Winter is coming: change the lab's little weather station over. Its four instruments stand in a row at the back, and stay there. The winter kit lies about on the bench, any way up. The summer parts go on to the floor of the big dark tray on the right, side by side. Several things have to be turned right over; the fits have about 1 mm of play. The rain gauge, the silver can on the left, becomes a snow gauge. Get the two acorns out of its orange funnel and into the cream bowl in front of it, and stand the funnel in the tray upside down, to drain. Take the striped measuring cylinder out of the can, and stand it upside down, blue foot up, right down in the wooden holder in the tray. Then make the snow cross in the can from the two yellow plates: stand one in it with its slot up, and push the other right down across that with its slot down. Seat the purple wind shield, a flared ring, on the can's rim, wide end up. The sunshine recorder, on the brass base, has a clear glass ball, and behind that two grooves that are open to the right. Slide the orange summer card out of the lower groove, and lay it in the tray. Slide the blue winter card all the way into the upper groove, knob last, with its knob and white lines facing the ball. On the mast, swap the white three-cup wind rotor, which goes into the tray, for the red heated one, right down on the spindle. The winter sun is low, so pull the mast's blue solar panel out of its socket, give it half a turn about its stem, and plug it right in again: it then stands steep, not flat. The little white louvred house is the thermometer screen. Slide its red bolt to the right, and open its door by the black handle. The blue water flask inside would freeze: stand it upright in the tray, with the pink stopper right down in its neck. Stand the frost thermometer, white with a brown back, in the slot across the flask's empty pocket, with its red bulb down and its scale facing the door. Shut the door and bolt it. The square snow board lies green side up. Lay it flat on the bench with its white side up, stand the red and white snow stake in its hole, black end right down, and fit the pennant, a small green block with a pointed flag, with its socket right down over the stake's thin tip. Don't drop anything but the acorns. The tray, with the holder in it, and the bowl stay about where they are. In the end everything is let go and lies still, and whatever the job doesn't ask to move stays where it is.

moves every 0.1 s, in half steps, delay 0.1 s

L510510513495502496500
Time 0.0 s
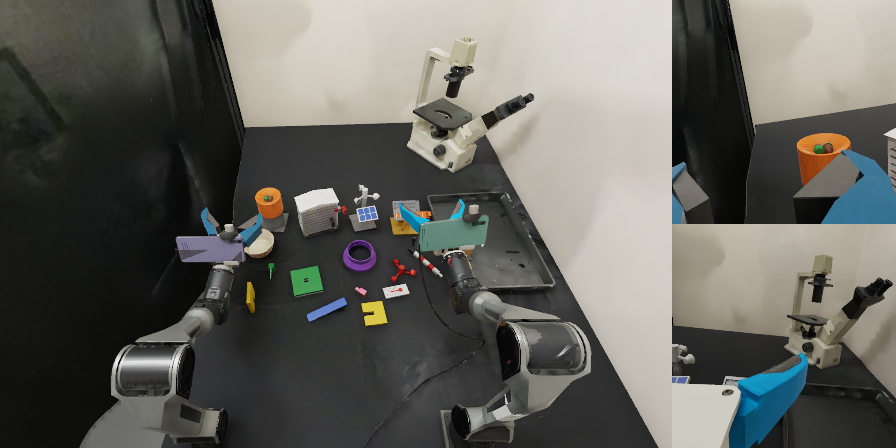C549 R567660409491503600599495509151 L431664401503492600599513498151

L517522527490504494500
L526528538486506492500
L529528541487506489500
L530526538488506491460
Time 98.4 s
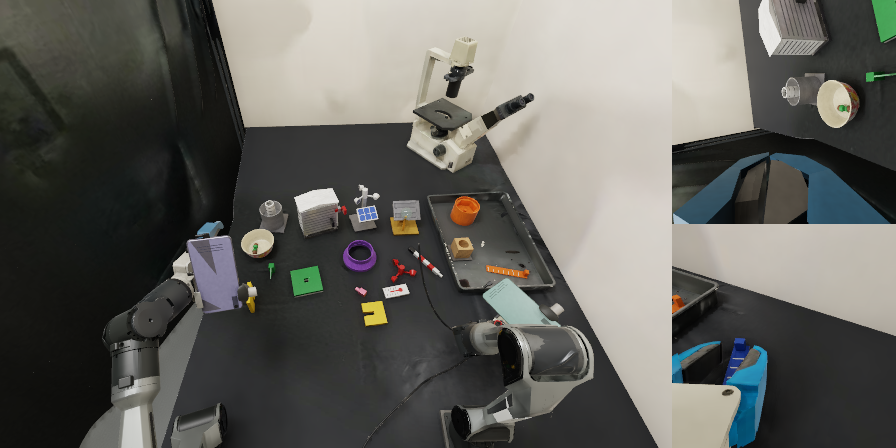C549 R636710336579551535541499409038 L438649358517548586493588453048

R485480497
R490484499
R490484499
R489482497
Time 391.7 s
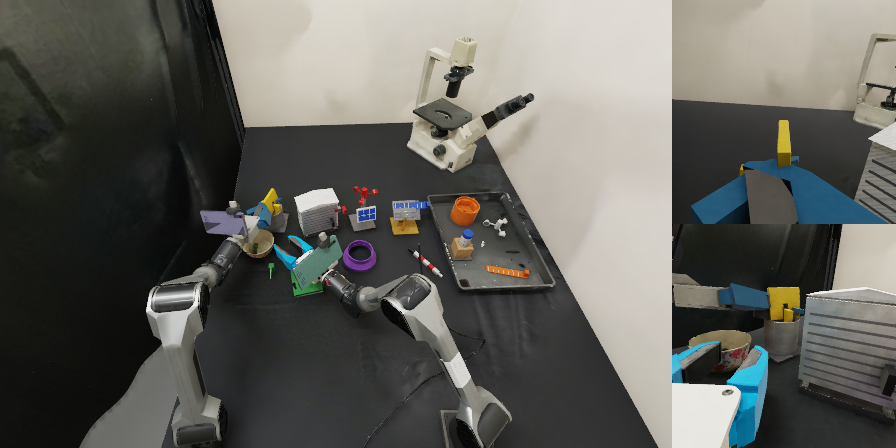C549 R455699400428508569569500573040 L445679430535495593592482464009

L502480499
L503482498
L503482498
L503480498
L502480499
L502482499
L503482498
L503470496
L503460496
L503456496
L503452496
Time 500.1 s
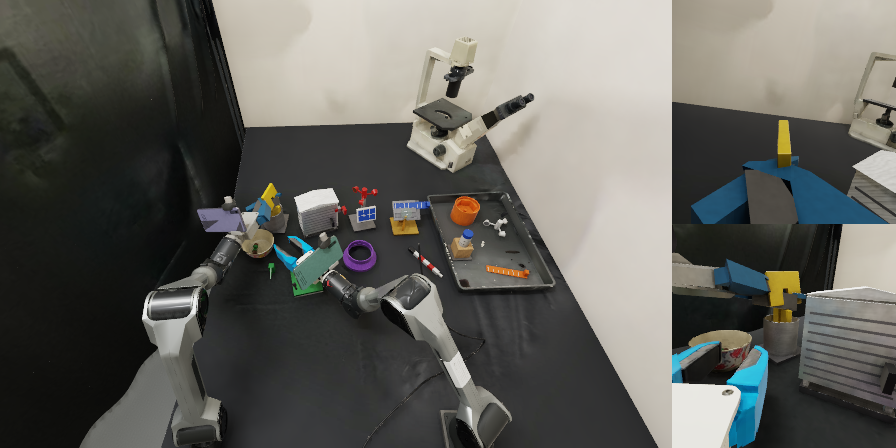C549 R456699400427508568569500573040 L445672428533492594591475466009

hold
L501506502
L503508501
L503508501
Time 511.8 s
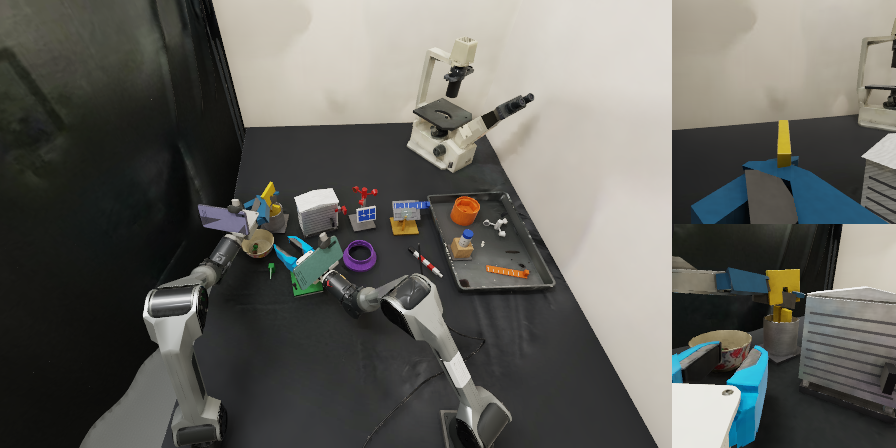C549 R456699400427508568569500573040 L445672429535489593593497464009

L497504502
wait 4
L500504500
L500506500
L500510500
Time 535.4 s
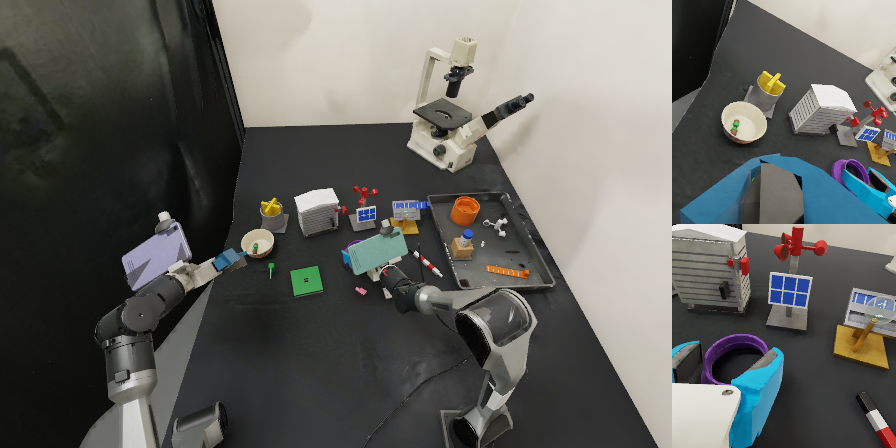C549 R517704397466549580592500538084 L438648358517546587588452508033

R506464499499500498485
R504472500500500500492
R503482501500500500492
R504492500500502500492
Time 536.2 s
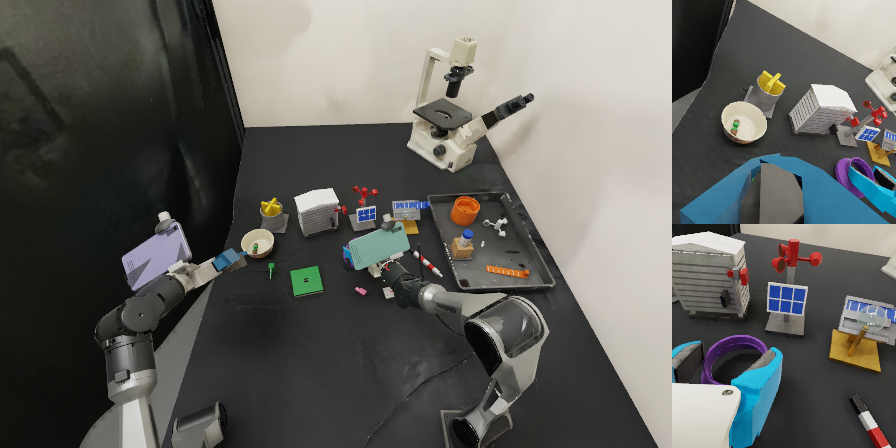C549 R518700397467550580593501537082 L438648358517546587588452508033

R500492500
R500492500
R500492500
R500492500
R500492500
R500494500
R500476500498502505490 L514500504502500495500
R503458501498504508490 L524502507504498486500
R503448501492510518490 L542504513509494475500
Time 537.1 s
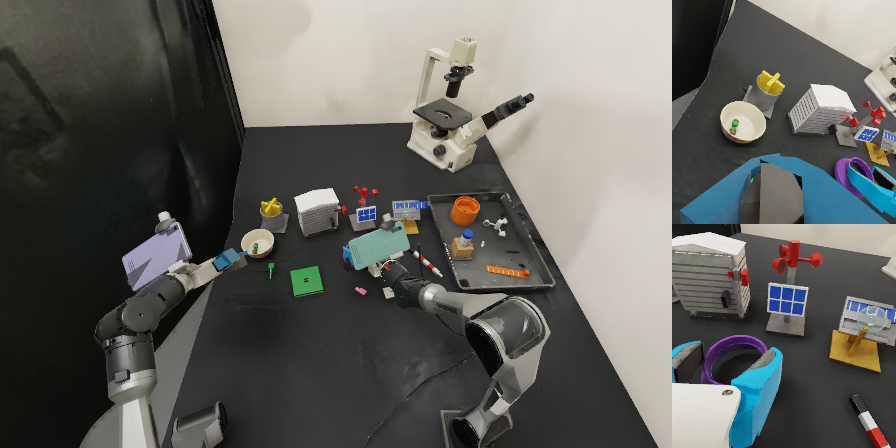C549 R517699397467550580593501538082 L438648358518546587587452508033

R506446503487514526490 L551506518511492466500
R506454499480518534490 L561500519515492457500
R504460495476520539490 L564496517515492453500
R497464490474518540490 L566494516514492451540
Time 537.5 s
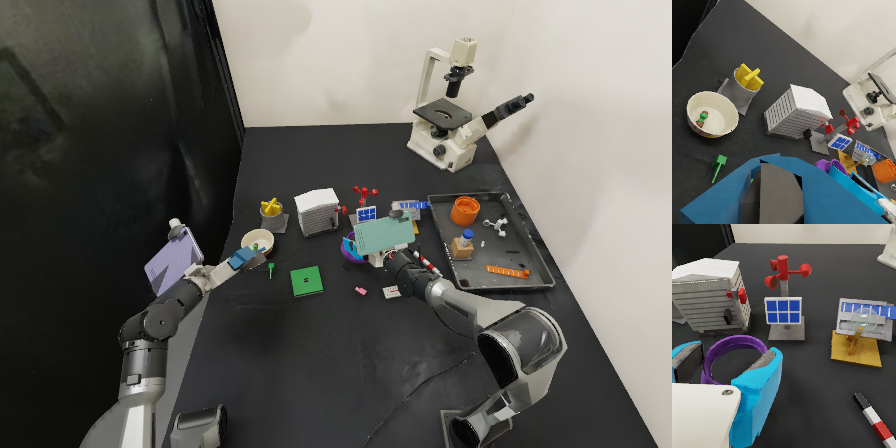C549 R517690398466551579594516530082 L448650361524538590576435507033

R491466489472518541490 L565492514513494449540
R488464486472516541490 L561492512513494449540
R485462485472516541490 L560494510511496450540
R482460485473516542490 L561492507510496449540
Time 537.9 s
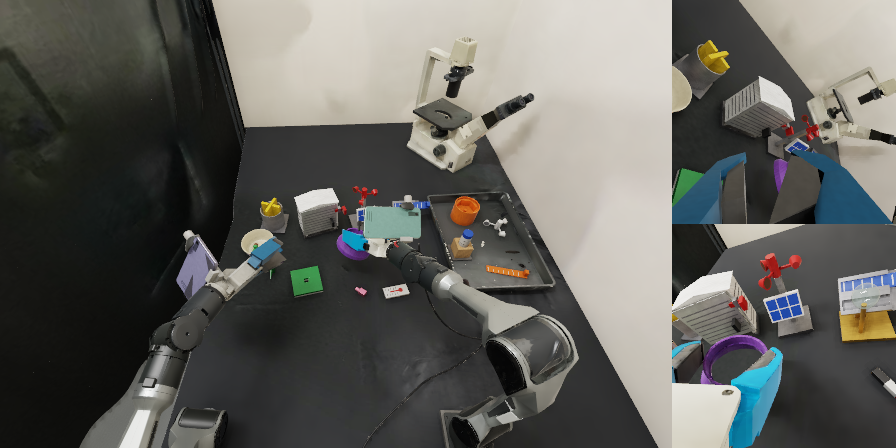C549 R516686397463554575591537519082 L459650363530527592558419505080

R480460484473514542490 L559492508510496449537
R478458485473514542490 L558494506509496450521
R477456483471512543490 L557498505506498449507
R476454481471512543490 L557500505504500450500
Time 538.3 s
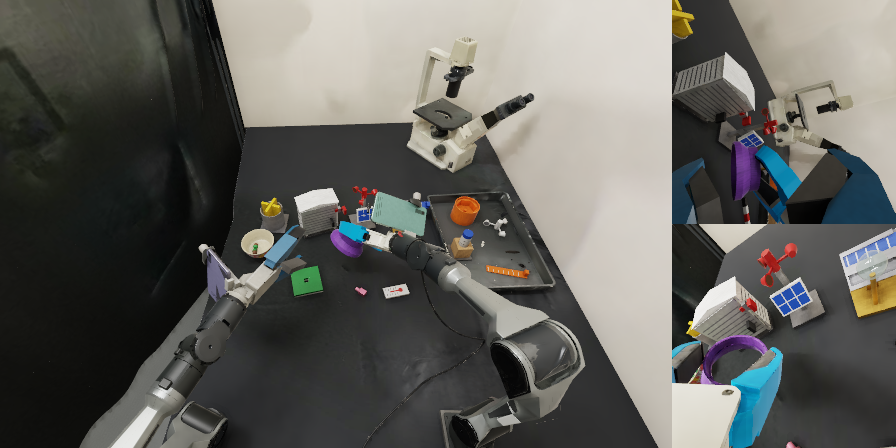C549 R512680395457556571582558505082 L471648363535512593532405500133

R473452481470510544490 L561500503506504453500
R472450479470510544490 L558494506507502464500
R471450477470508544490 L555490513507502471500
R469448476470506544490 L539488517506500483500
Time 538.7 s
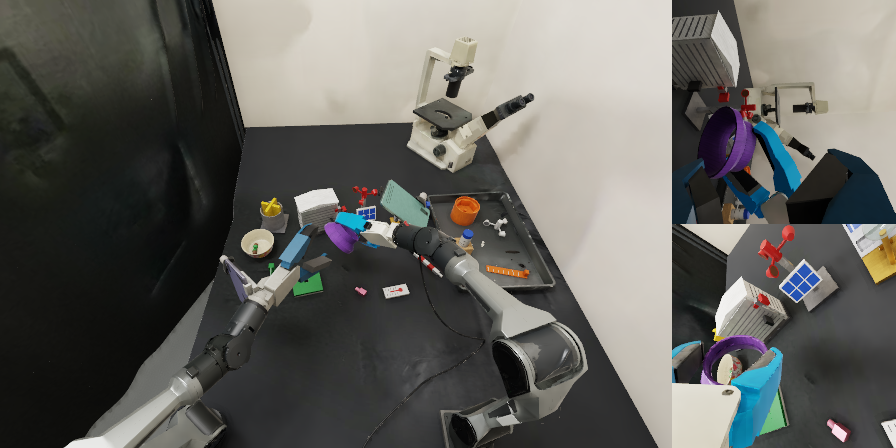C549 R508672393447555565564576488082 L482650365537502593504400500133

R469446476470504544490 L525488520505498488500
R467442477471504546490 L514486513506500494500
R470444478470502544490 L509486504505500497500
R477464483477500533490 L507488501
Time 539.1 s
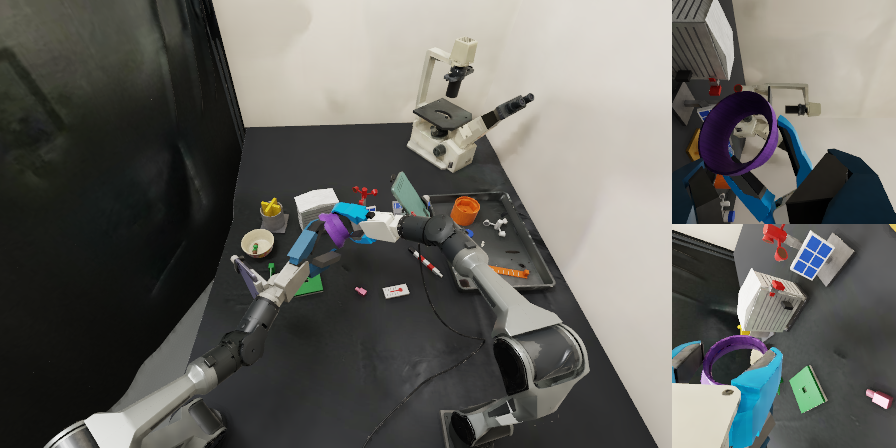C549 R503662390437550559545586475082 L486650368536499593498400500133

R480468484479500528490 L504488500
R481474486481498524490 L503490501
R481474486481498524490 L502490499
R484480488486498519490 L502490499
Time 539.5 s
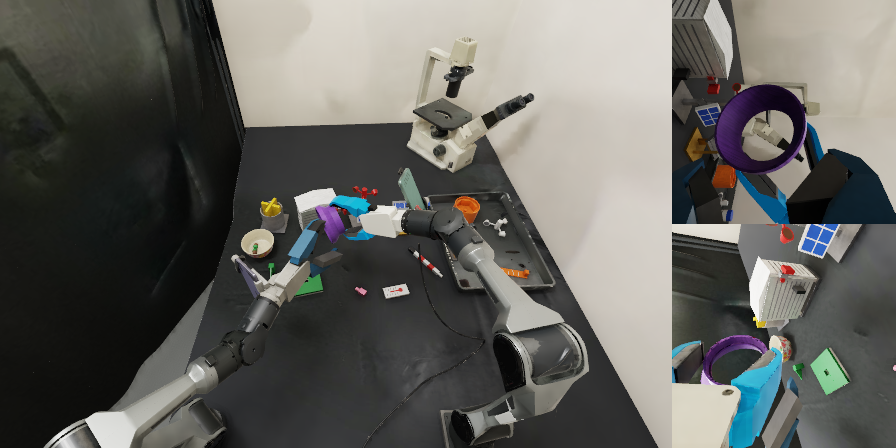C549 R500656389431546555533589467082 L486650368536499593497400500133

R487484489487498518490 L502490499
R491486491488498516490 L502490499
R491484491488498516490 L502490499
R491484491489498513490 L502492499
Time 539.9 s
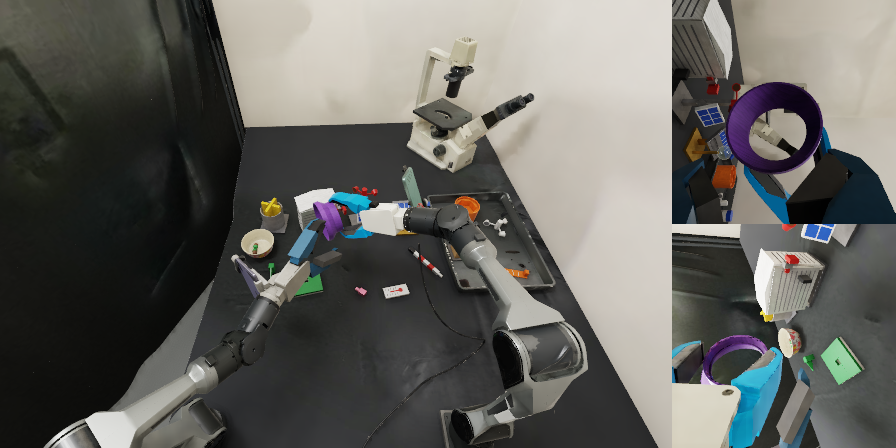C549 R499653388427543553526590464082 L486650368536499593497400500133

R488484491490498515490 L504494500
R488484491488498516490 L504496500
R491488491489498513490
R493494492491498509490
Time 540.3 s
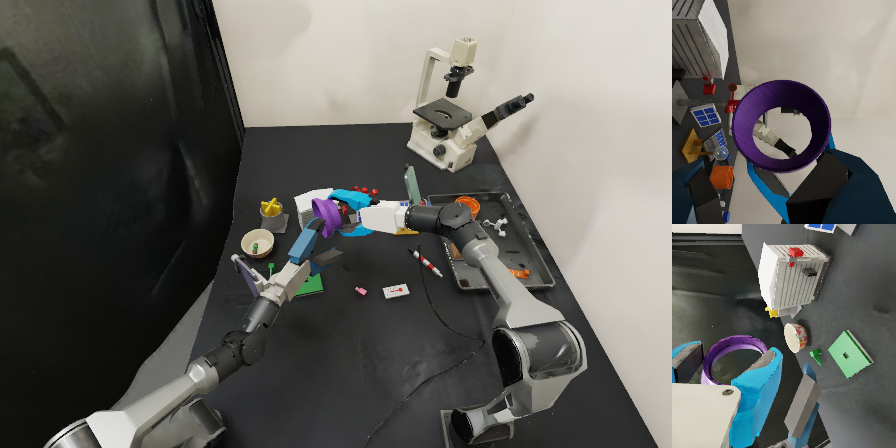C549 R498650388425540552521590461082 L486649368536497593497400499133

R496498493492498507490
R496500493494498506490
R494500494494498506490
R494500494494498506490
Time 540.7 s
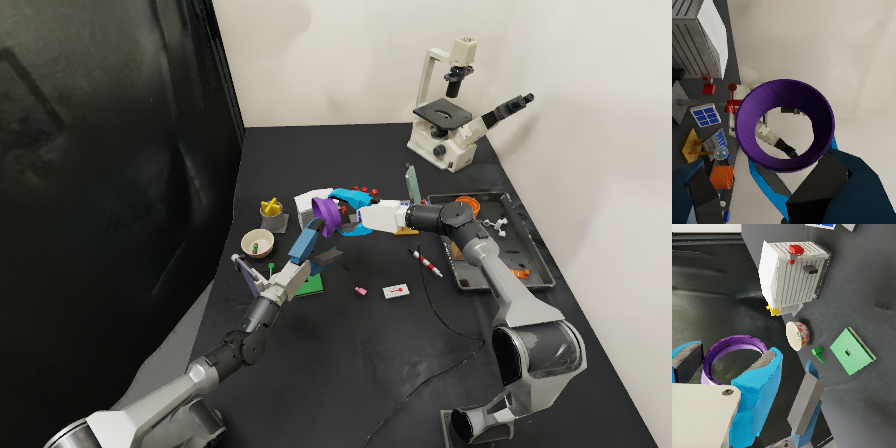C549 R498650388424540552520590461082 L486649368536497593497400498133

R494500494493498504490
R496502493495498503490
R496502493495498503490
R495504491495498503490
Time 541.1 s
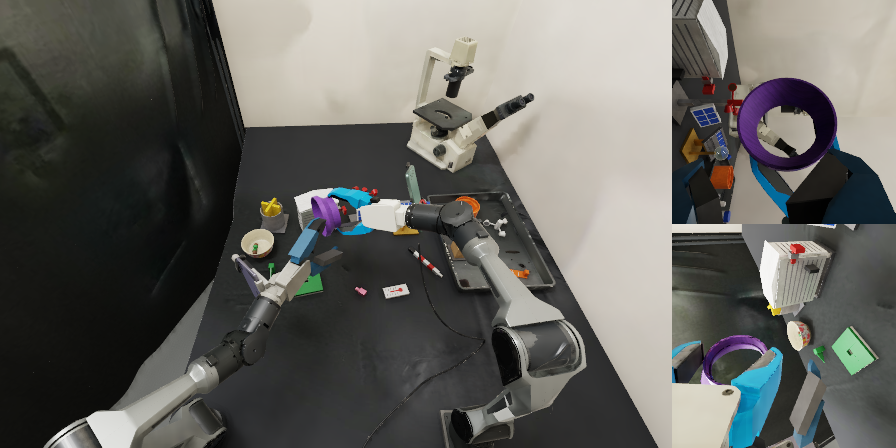C549 R498649388424539552519590460082 L486649368536497593497400498133

R495504491495498503490
R496504493495498503490
R496504493495498503490
R495504491495498503490
R495504491495498503490 L502500512
R496504493495498503490 L507498526502500499500
R496504493495498503490 L512496539503500498500
R495504491495498503490 L511494544504500495500
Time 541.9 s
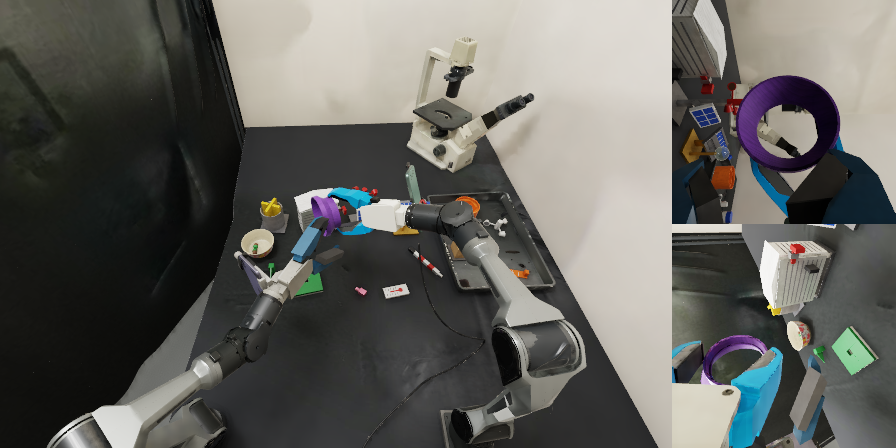C549 R498649388424539552519590460082 L488649369537497593499400498133

R495504491495498503490 L505494534
R495504491495498503490 L505494529
R495504491495498503490 L504494528
R496504493495498503490 L502494524
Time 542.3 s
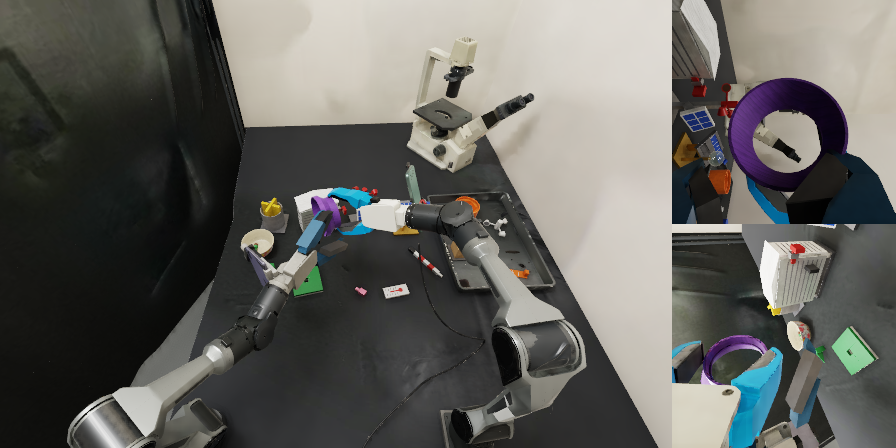C549 R498649388424539552519590460082 L490649376538496593498400496133

R496504493495498503490 L500496521
R497504495 L499496519
R499502498 L497498520
R499502498 L498498517
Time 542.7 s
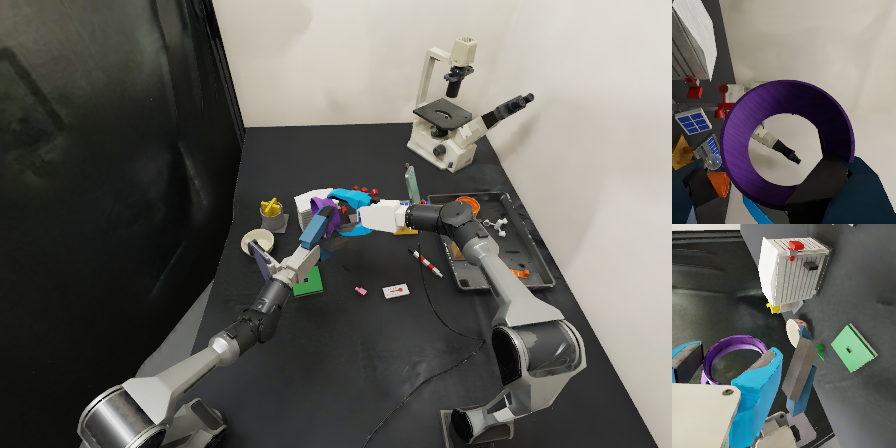C549 R497649387423540551519589460082 L492649379538495593498400496133

L498496517
L499496519
L497496515
L494500510
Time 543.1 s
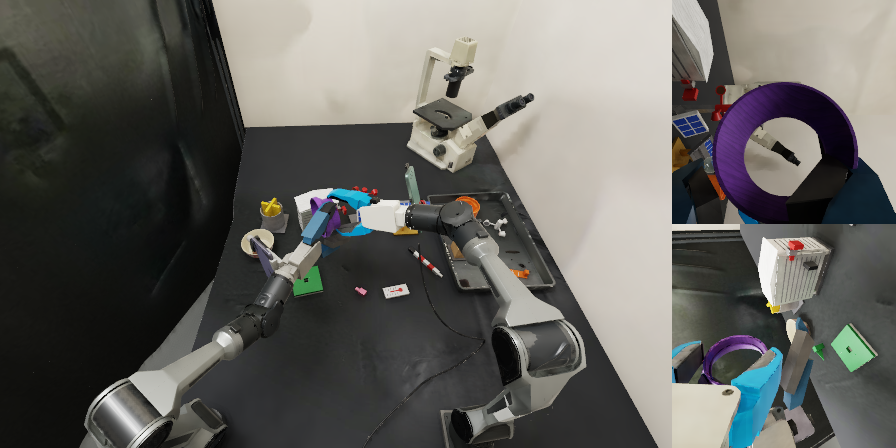C549 R497649387423540551519589459082 L493648382538495593498400496133

L493502504
L493500504
L493502504
L493500504
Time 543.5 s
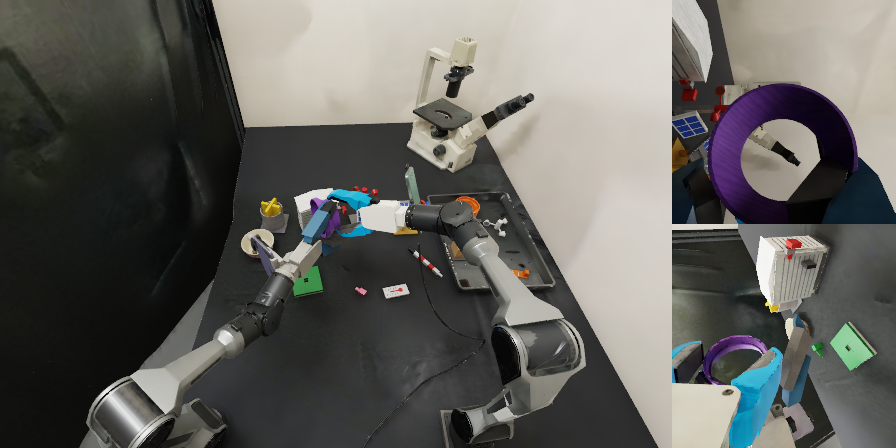C549 R497650387423540550519589458082 L493648382538495593498400496133

L493500504
L492500502
L492502502
L492502502
L492500502
L492500502
L492500502
L492500502
L492502502
L494500501
L497500502
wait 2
L496500500499500498492
L496500500501500497492
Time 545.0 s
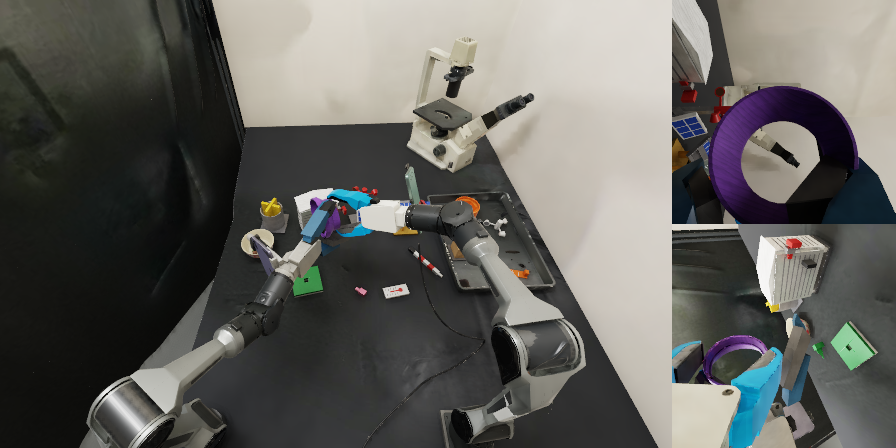C549 R497650387423540550519589458082 L492648383537495593497400496131

L498500501499500498485
L499502498500500500485
L497502499500498500485
L497502499500498500485
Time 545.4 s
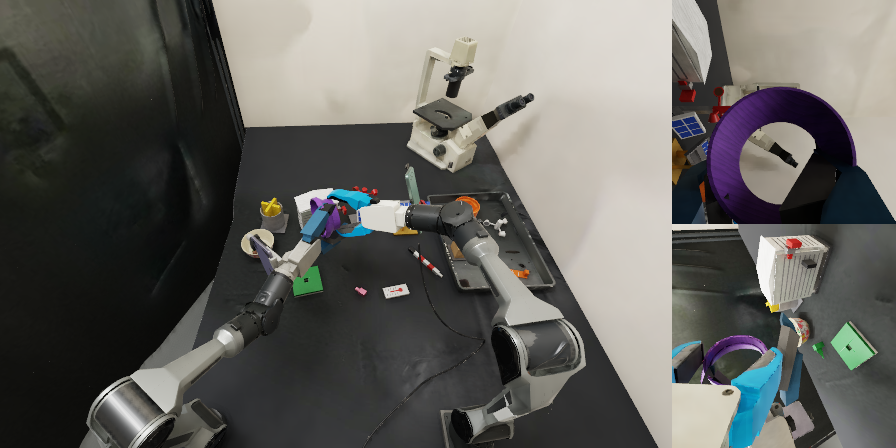C549 R497650387423540550519589458082 L492648383537495593496400496112

L497502499500500500485
L500502500500500500485
L497502499500500500492
R500502500500500500525 L497502499500500500492
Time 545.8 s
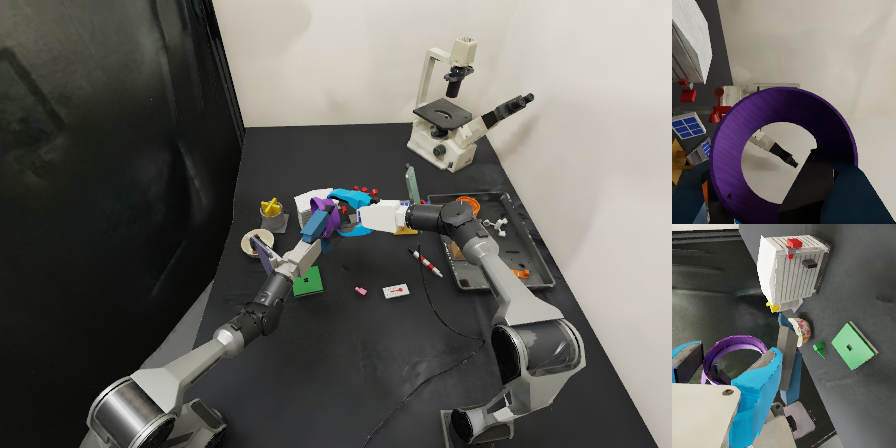C549 R497649387423539550518589458082 L492648383537495593496400496109

R500502500500500500525 L497502499500500500492
R502502499500500500516
hold
hold
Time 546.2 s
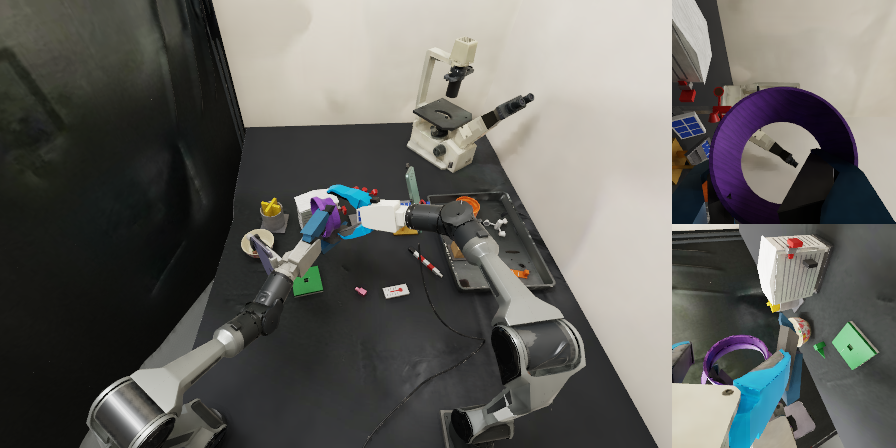C549 R497649387423539550518589458105 L492648383537495593496400496109

hold
hold
R515498490
R527492478
R533486473
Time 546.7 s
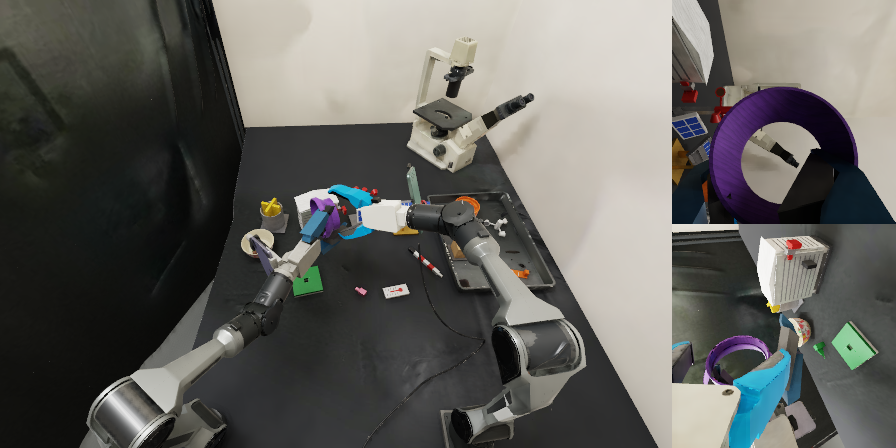C549 R499649387423539550518589458105 L492648383537495593496400496109

R532480471
R527482474
R522488478
R515494482
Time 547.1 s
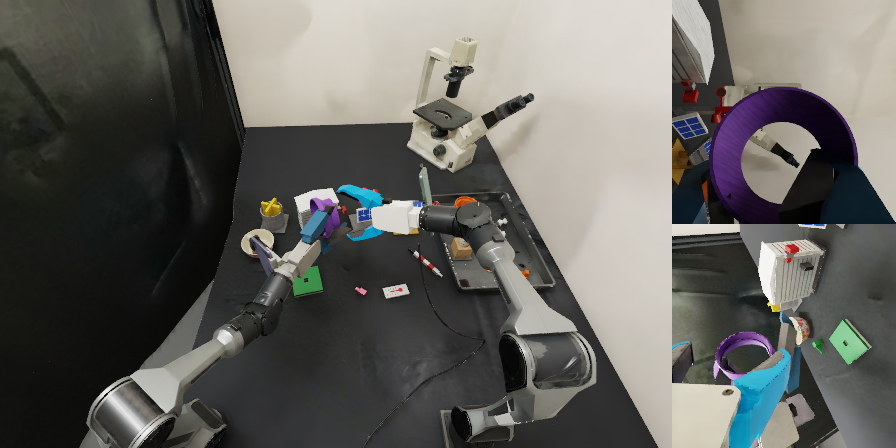C549 R504646384423539551517589457105 L492648383537495593496400496109

R512494484
R512494484
R514494483
R515496482
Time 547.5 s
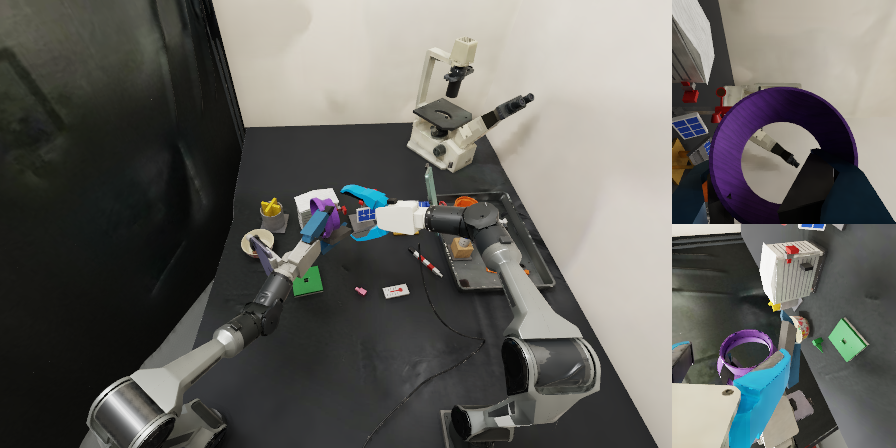C549 R506645382423538550516589457105 L492648383537495593496400496109

R513498486
R508500489
R504502491
R502502492
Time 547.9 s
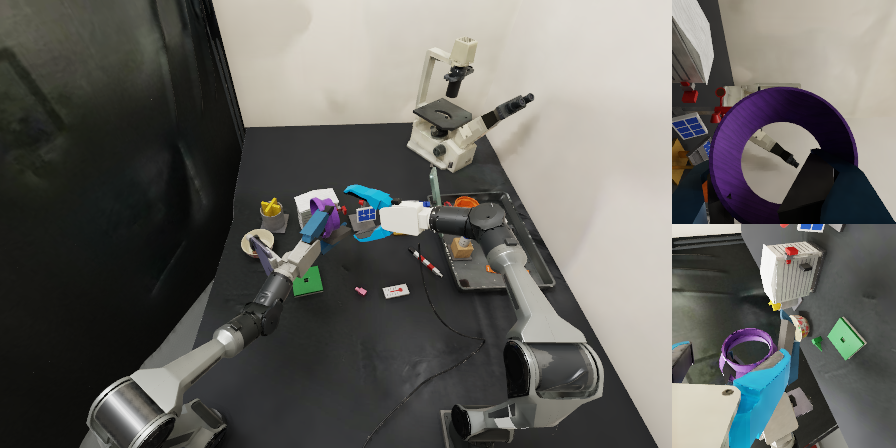C549 R508644381423538550516589457105 L492648383537495593496400496109

R502502492
R502502492
R502502495
R502502495
R501504497
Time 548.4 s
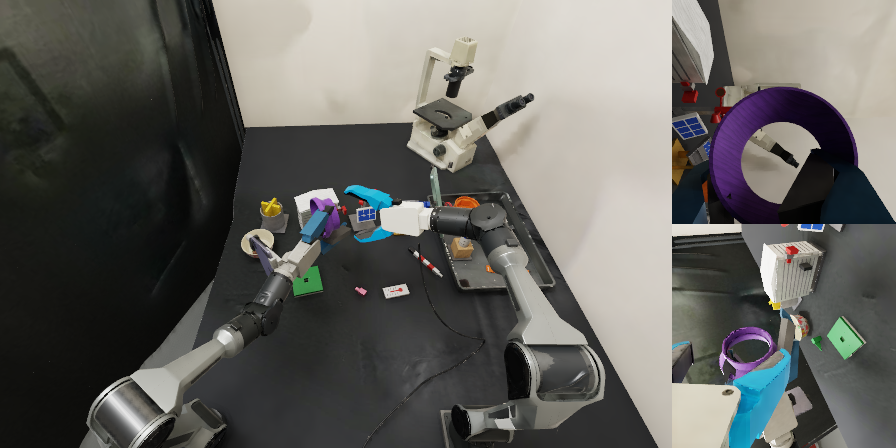C549 R508644380423538550517589458105 L492648383537495593496400496109

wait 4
L499504510499498507490
L496506518500498516490
L490512531498498529490
L487520542496498539490
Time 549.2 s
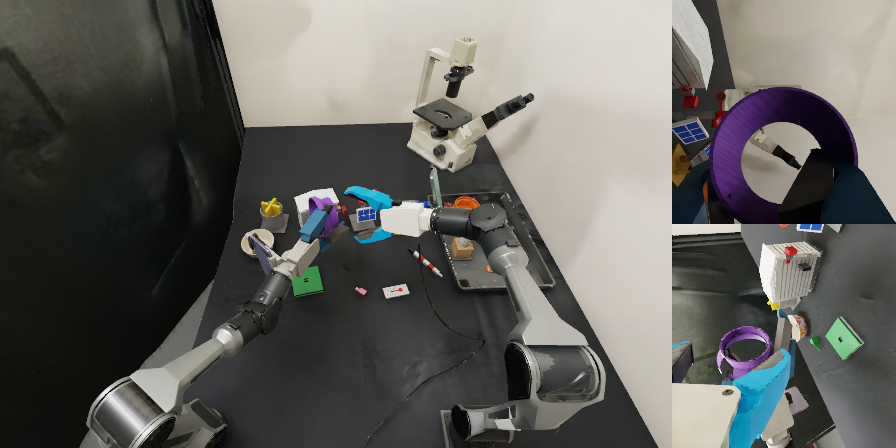C549 R508644380423539550518589458105 L491648384536496593500400495109

R508504493502500492500 L484530550494498547490
R516508487502500487500 L482534554494498551490
R508524489506500478500 L478536556493498554490
R493540495509498470500 L474536556493498554490
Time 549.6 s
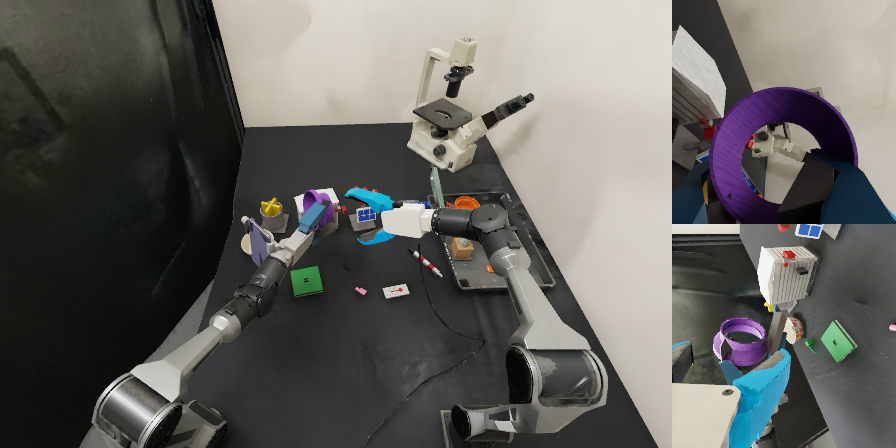C549 R510645379425542551523589460105 L487650392535505594523403497109

R480554509515496464500 L469536556492500555490
R473560522520496462500 L467536555492500555490
R470552533526496460492 L464536554489502554490
R467550539529494461492 L461536554489502554490
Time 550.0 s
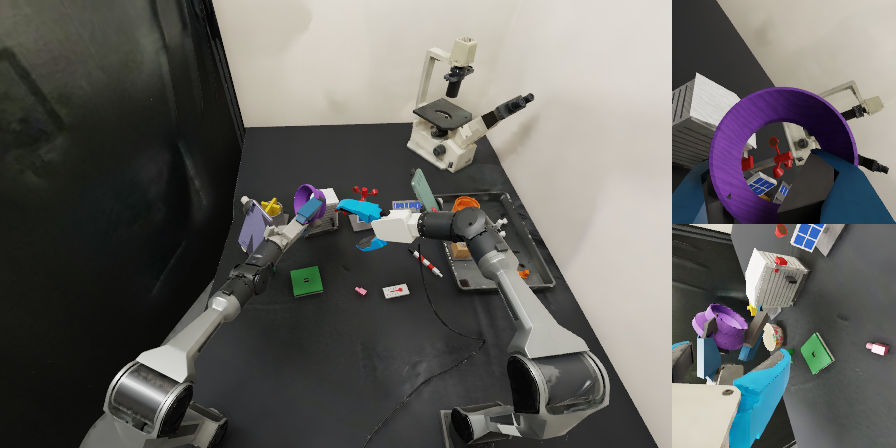C549 R507652378431551551539586467105 L482653400531516594546411499109

R465550540531492465485 L458536553489504554490
R463548541532490466485 L458536553489506554490
R461546540533488468485 L457536554488506552490
R461544540534484467485 L457536551486508553490
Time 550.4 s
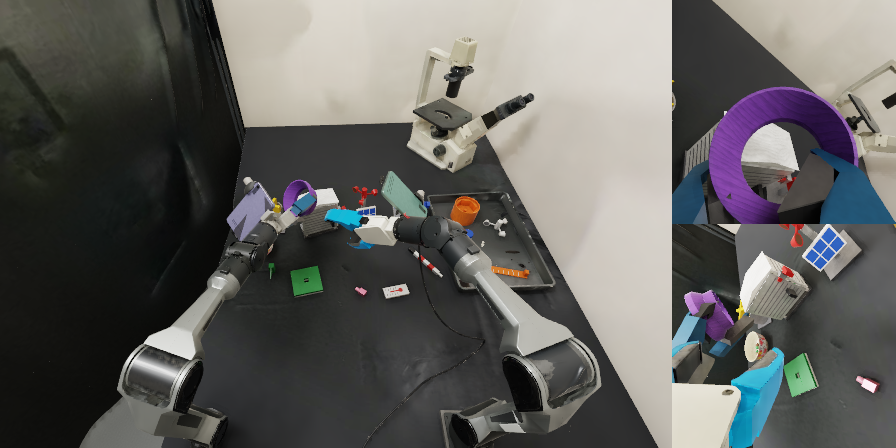C549 R500661382440556557560579487084 L474658410525530592573431502109

R460544538536484466485 L456536549484508550490
R460544538536482466485 L455536550484510550490
R459544537537482468485 L449536549485510552490
R460544536537480468485 L448540547483510553490
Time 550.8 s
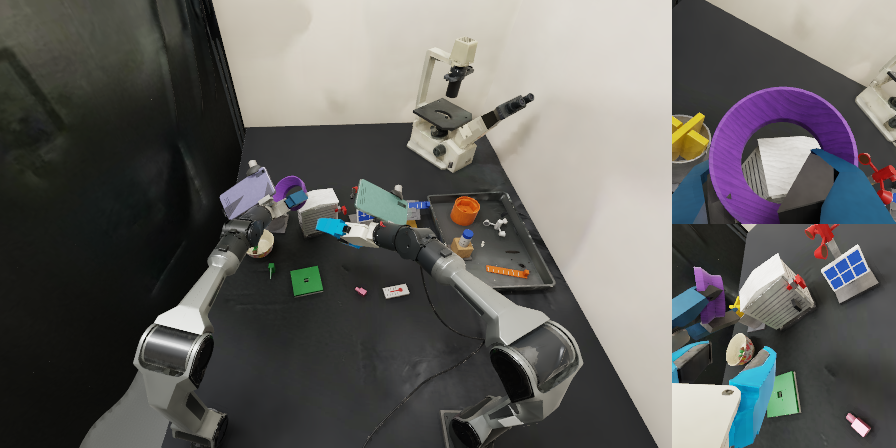C549 R493669387444556561574566507062 L466661419520541589588453503109

R457544533538480470485 L445542544483510553490
R457544533538478470487 L440544545482510551490
R453544531538478470493 L437548539481510549490
R450544530539476471500 L436552538481510547490
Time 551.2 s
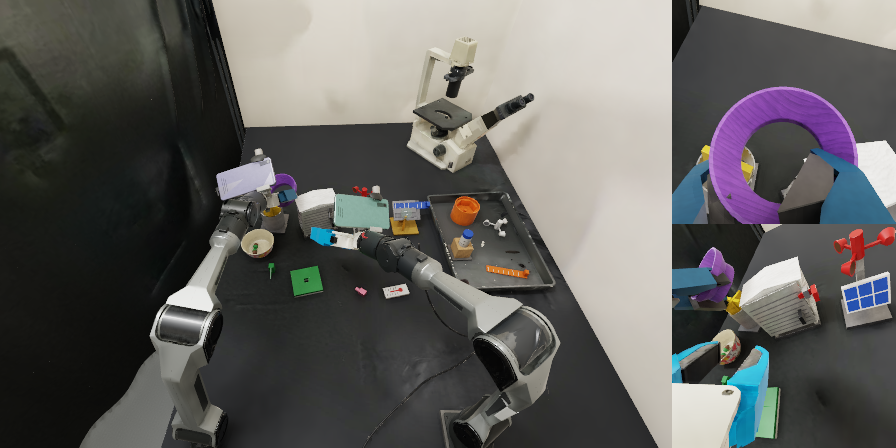C549 R487677391446554564582550528042 L457666427511551585597478500109

R446544526538476474500 L445556528479508541490
R443544520538474474500 L453560522481508536490
R437544514539472476500 L470556512486506524490
R432544510540470478500 L482550505488504516490
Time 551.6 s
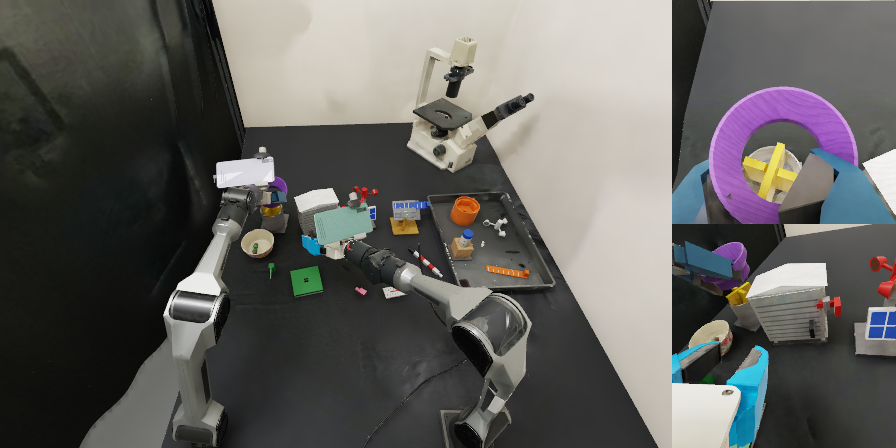C549 R480686394445550567583530547041 L448673433503560580600497498109

R429542505536470482500 L492538502493504508490
R433536503531472485500 L497530499494502506490
R443526500524478489500 L499524498496502505490
R450516500521482493500 L499520498
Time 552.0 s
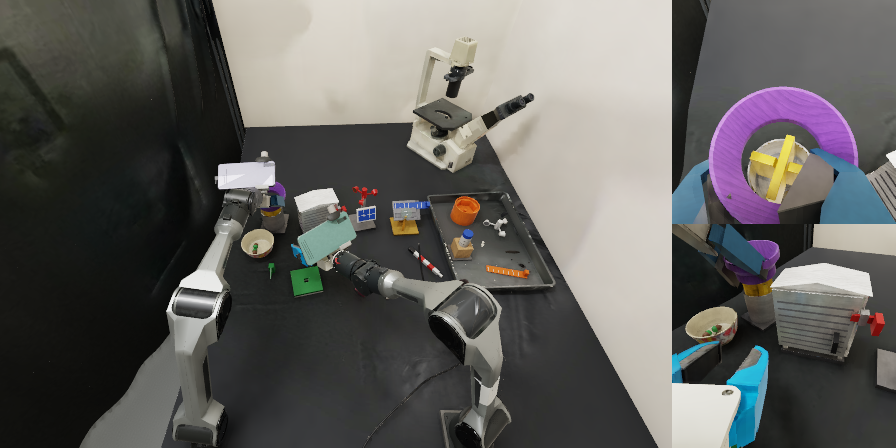C549 R471695394440546565577512563041 L447678433502562578600501497109

R455506505519486497500 L502518499
R458500507516488500500 L502514499
R461496508514490501500 L502512499
R464494506513490502500 L502514499
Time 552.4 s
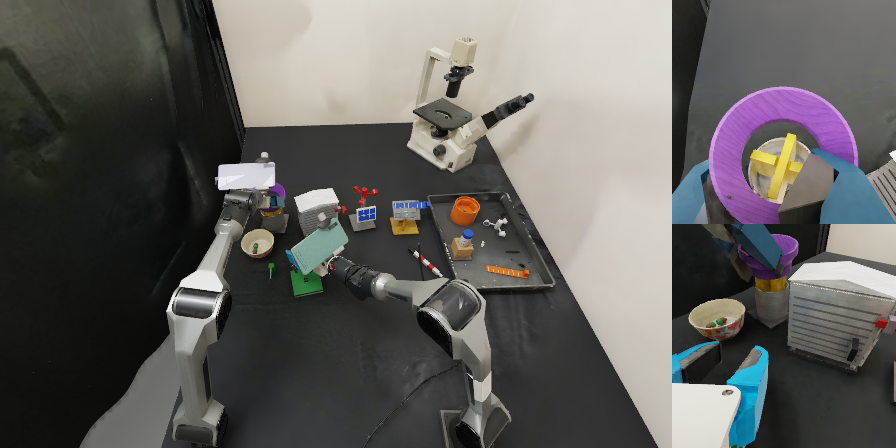C549 R466699394437544564573505568041 L446678433502562578600501497109

R471490505510492501500 L502512499
R472490507508492502500 L502512499
R471490509508494502500 L502514499
R470494512508496502500 L502514499
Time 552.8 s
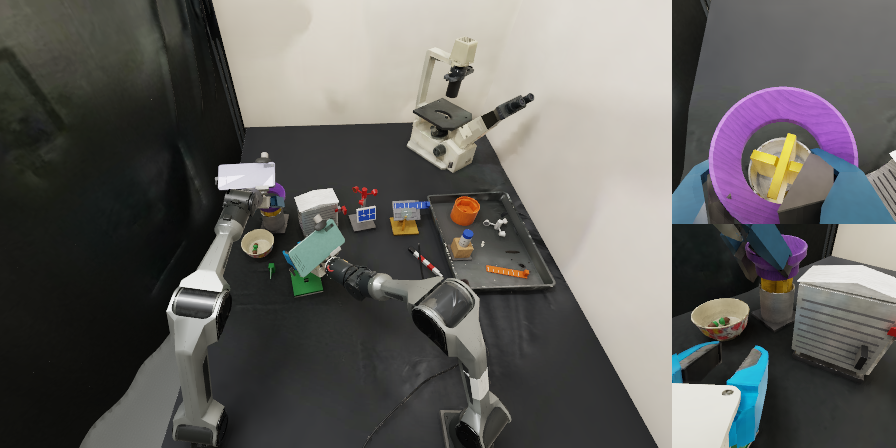C549 R464700394436543563571502571041 L446678433502562578600501497109

R475492509506496503500 L502514499
R478490505506496503500 L502514499
R482486505505498504500 L502512499
R482484505505498504500 L502514499
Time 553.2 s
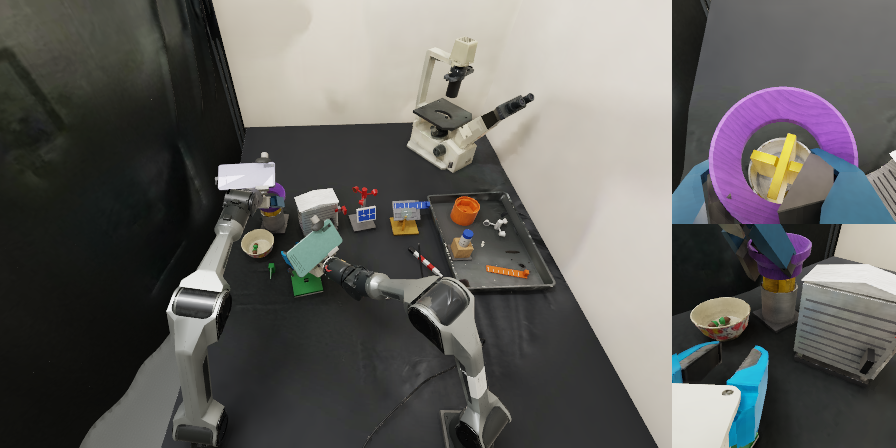C549 R462702395435543563570501571041 L446678433502562578600501497109

R484484504505498504500 L502514499
R483486503505498504500 L502512499
R483488503505498504500 L502512499
R484488504505498504500 L502514499
R484488504505498504500 L502514499
R484488504505498504500 L502514499
R486486503505498504500 L502512499
R484486504505498504500 L502512499
R484486504505498504500 L502514499
R486486503505498504500 L502514499
R486486503505498504500 L502512499
R486486503505498504500 L502512499
R486486503505498504500 L502512499
R486486503505498504500 L502514499
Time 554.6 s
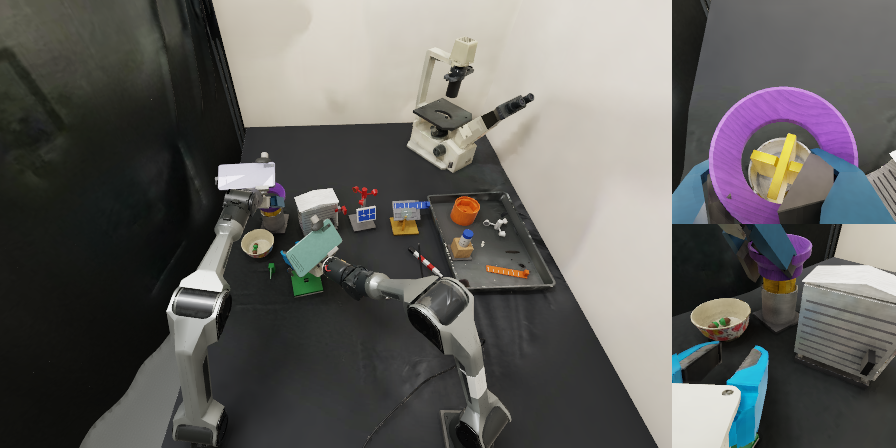C549 R462701395435543563570501571041 L446678433502562578600501497109

R486488503 L502514499
R489492501 L502510499
R494496501 L502508499
L502508499
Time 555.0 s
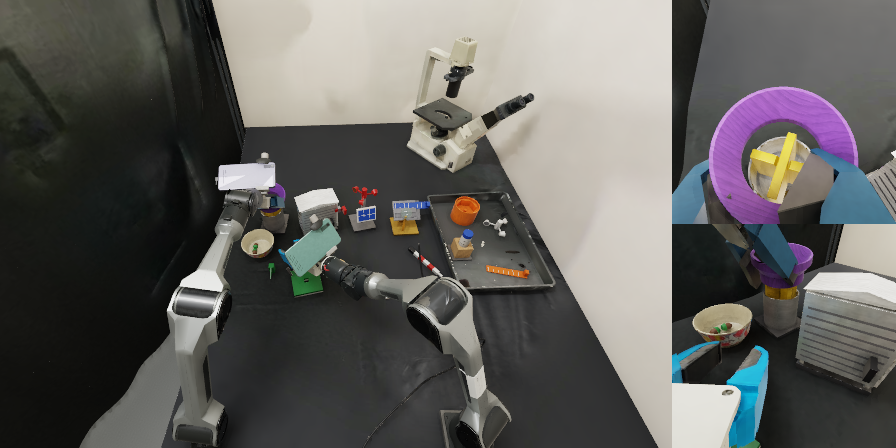C549 R461700396434541563570501572041 L446679433502563578600501497109

L501508497
L502510499
L502514499
L502516499498504501490
L503518501
L503518501
L503516501
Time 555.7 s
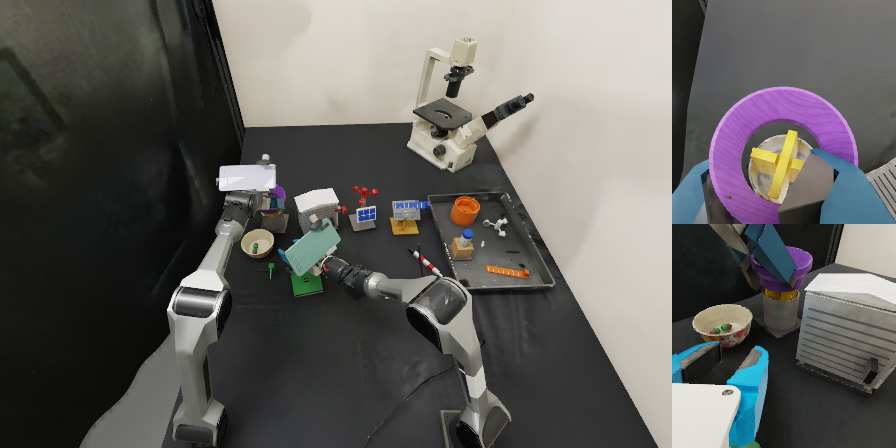C549 R460700396434540563570501572041 L446680433502563578600503496109

L502518499
L502520499
L502520499
L502518499
